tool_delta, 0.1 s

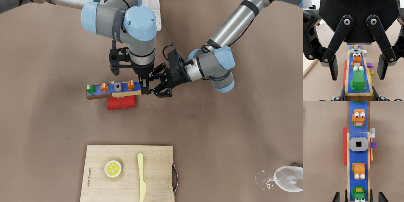R -4 670 362, 2 100 0, -11 0 99, 74. L 10 706 365, -85 51 -10, -11 1 99, 49. Camera 803, 4 92 39, 100 -4 0

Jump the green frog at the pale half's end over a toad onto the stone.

R499500499500500500495 L500500500500500500460
